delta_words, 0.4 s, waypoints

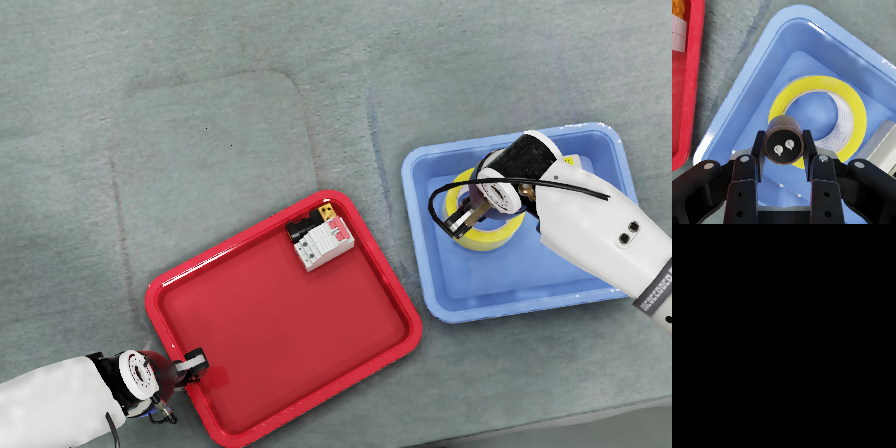R 179 1045 308, -10 99 9, 75 1 66, 33. L -200 1131 96, 23 97 11, 87 -26 42, 18. Camera 1159, 0 96 26, 100 0 0

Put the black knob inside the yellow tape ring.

R right 28 down 43 away 22 tipaway 1 cw 1 close 33 L left 1 away 7 cw 11 close 18
